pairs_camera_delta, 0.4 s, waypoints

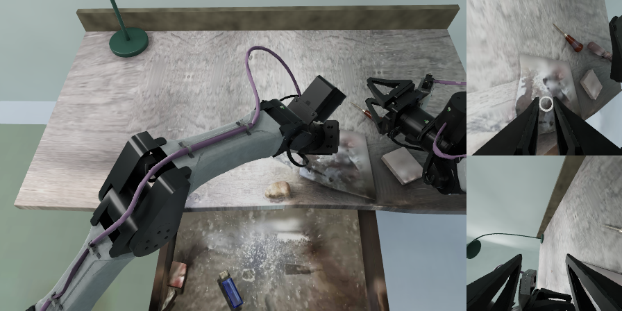R 294 -132 679, -53 -65 55, 31 46 83, 62. L 202 -30 718, 53 8 84, 84 1 -54, 20. Camera 672, -5 -50 -86

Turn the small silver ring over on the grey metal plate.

R: position x=+0 y=+0 z=+0 rotation rx=-0.1 ry=-0.1 rz=+0.1 grip=-1 | L: position x=-19 y=-25 z=-31 rotation rx=-17.6 ry=+5.4 rz=-12.2 grip=-4
